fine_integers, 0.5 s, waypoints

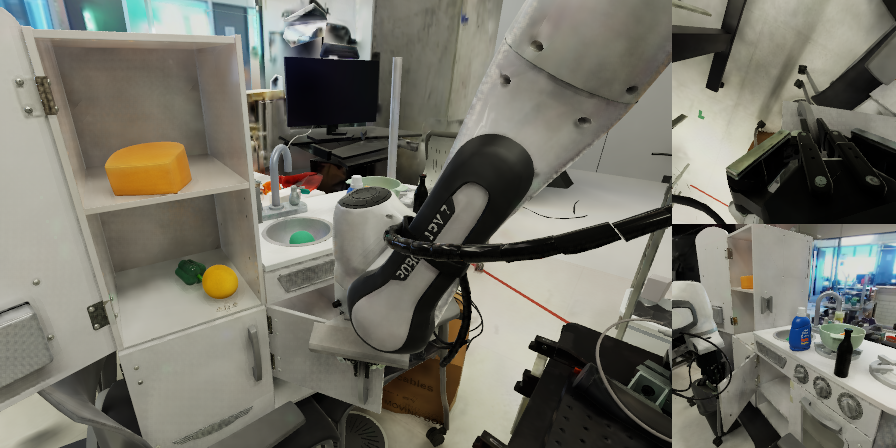R 582 122 113, 8 -14 -99, 86 51 0, 15. Camera 273 515 606, 63 -67 -40, -73 -69 0
58187,12202,11318,14824,26103,-1182,1515

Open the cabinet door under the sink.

57919,18373,11315,17746,24122,-1528,10
